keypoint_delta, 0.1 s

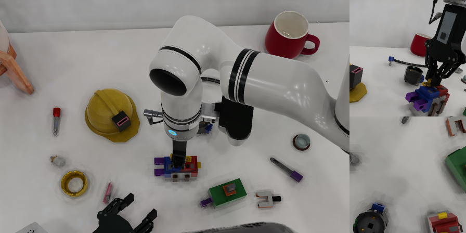R 12 703 251, 0 100 0, -17 0 -99, 11. L -67 717 151, 63 34 70, 78 -26 -57, 52. Camera 775, 0 90 43, 100 0 0

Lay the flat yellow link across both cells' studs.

R500500497494500489504500511 L500500500504499497497502502
